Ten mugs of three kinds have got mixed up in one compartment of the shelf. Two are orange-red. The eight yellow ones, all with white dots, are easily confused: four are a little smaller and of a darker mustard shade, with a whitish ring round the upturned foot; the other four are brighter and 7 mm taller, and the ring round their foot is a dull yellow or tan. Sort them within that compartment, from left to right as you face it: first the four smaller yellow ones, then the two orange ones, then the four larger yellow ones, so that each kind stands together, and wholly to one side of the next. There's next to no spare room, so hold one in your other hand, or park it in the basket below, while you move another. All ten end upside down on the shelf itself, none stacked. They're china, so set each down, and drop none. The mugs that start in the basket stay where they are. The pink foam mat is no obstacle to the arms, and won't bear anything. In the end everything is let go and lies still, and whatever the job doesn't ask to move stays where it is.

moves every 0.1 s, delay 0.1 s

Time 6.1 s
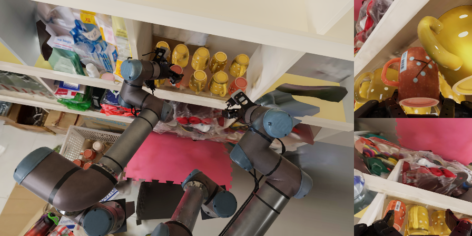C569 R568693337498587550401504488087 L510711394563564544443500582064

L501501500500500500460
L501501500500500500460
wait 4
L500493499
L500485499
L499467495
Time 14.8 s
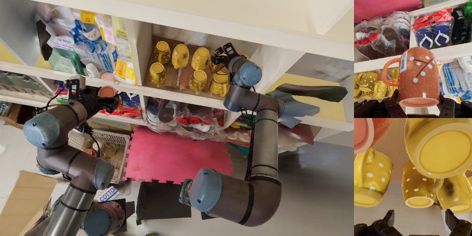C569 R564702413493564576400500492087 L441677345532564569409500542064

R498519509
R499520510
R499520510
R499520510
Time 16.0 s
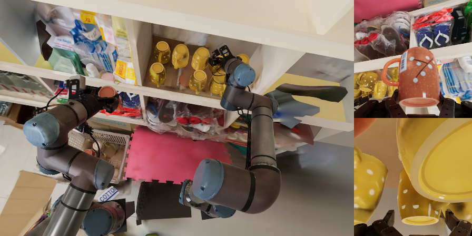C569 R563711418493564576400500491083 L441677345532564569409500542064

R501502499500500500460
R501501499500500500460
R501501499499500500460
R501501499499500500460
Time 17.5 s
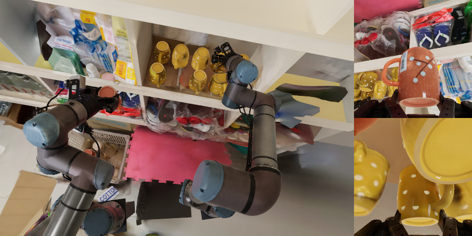C569 R564703418493565576400499491061 L441677345532564569409500542064

R499424499
R499444498
R499459499
R499474498
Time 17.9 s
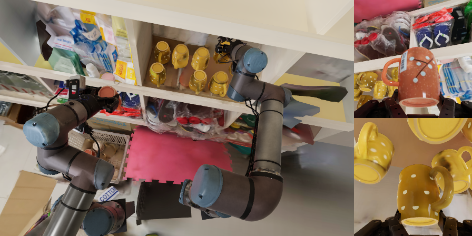C569 R564687418493565576400499491061 L441677345532564569409500542064

R499485499
R499491499
R499494499
R499495499
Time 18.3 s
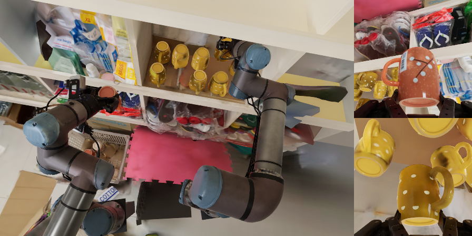C569 R563684418493565576400499491061 L441677345532564569409500542064

R500497499
hold
hold
hold
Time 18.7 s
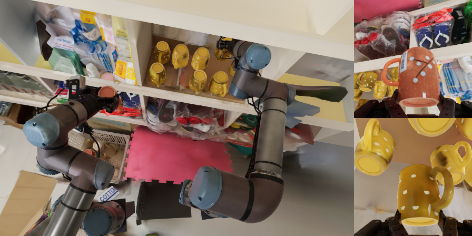C569 R563683418493564576400500491061 L441677345532564569409500542064

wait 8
R486501497
R451502488499499500490
R406502472
R367501451
R385500455
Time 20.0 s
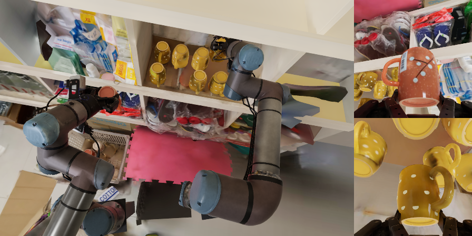C569 R553684415493565576400499491061 L441677345532564569409500542064

R376498441
R385496436501501500490
R412496448
R430496454
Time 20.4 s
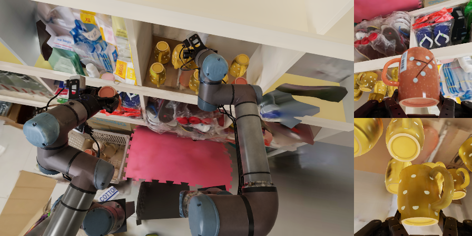C569 R523684403493565575400500491061 L441677345532564569409500542064

R456497470
R474498481
R486498489
R493498494
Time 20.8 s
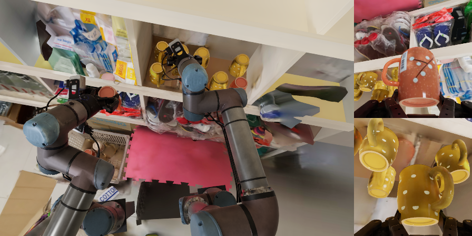C569 R510684395493565576400500491061 L441677345532564569409500542064

R497498497
R499499498
hold
hold
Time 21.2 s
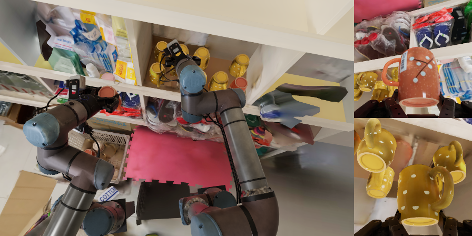C569 R509684394493565576400500491061 L441677345532564569409500542064

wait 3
R500506500
R499512500
R499517500
R499521500
R499523500
R499525501
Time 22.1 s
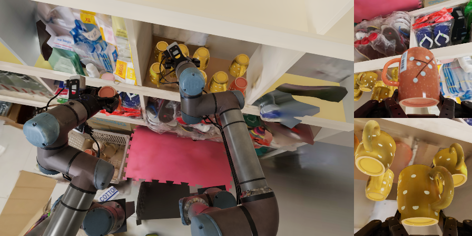C569 R508687394493565576400500491061 L441677345532564569409500542064

R500525501
R500526501
R500526501
R500526501
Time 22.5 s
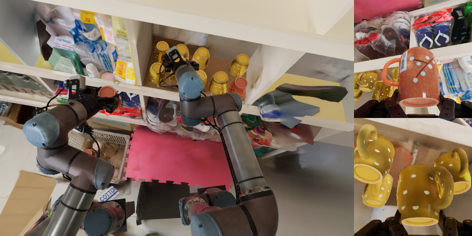C569 R508692394493565576400500491061 L441677345532564569409500542064

R500526500
R500525500
R500525500
R500525500
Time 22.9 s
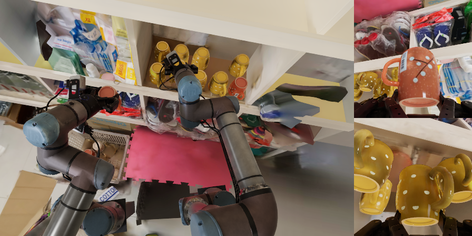C569 R508699394493565576400500491061 L441677345532564569409500542064

R500526501
R500526501
R500526501
R500525501
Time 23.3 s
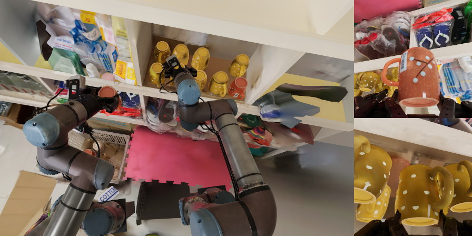C569 R508704394493565576400500491061 L441677345532564569409500542064

R500520501
R500517500
R500514500
R500511500
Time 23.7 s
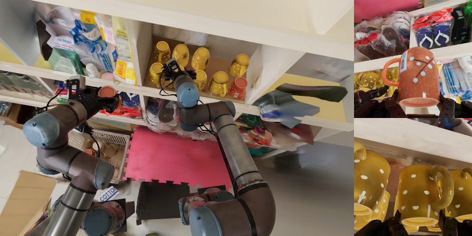C569 R508709394493565576400500491061 L441677345532564569409500542064

R500509501
R500507501500499500527
R500505501500499500527
R500503501500499500527
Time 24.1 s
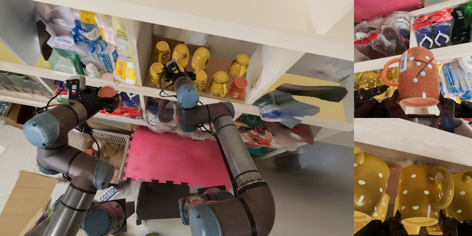C569 R508711394493564576400500491061 L441677345532564569409500542064

R500502501500500500527
R500502501500500500527
R500502500500500500512
hold
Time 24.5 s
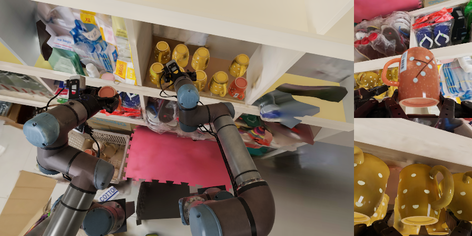C569 R508711394493564576400500491088 L441677345532564569409500542064

hold
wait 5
R500494498
R500488495
R501475489
